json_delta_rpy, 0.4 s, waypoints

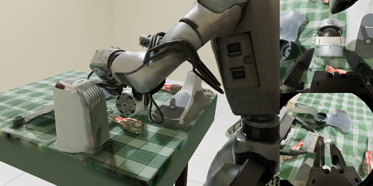R 285 9 118, 67 28 -69, 37 -93 -1, 11. L 281 86 66, 9 -69 -72, -99 -12 -1, 82. Camera -208 672 337, 57 -75 -32, -80 -60 0

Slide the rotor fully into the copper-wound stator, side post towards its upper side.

{"right": {"position": {"x": -0.6, "y": 8.8, "z": 0.0}, "rotation": {"roll": -1.0, "pitch": 0.1, "yaw": 0.1}, "grip": 0.00}, "left": {"rotation": {"roll": 0.5, "pitch": 0.3, "yaw": 0.2}, "grip": 0.87}}
